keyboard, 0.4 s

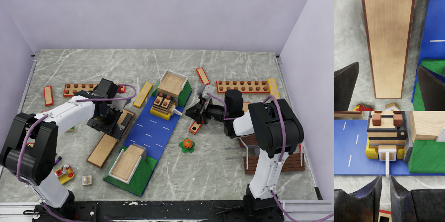R 109 915 560, -89 25 39, 41 1 91, 12. L -184 925 472, 14 96 24, 90 -2 -44, 86. Camera 974, 3 85 52, 100 -3 0

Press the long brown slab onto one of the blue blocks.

R> x1 L> d2 f14 w2
